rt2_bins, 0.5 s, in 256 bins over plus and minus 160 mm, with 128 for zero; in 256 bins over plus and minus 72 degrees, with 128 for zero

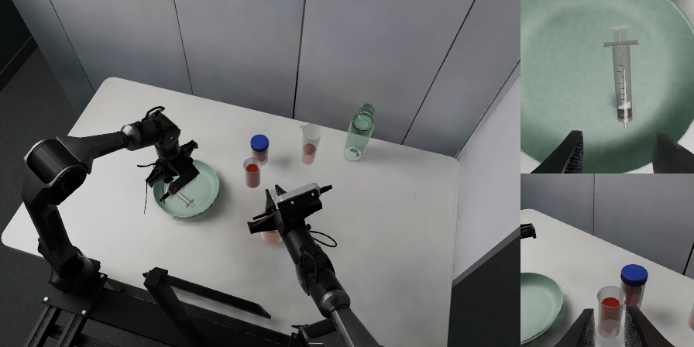R 249 -124 265, 78 57 -26, 60 -80 3, 17. L 307 161 113, 5 4 -100, -91 41 -3, 37. Camera -209 -231 1119, 50 15 -85, 29 -96 0

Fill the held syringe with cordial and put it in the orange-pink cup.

0 128 128 128 128 128 127 255 128 128 128 128 128 128 150
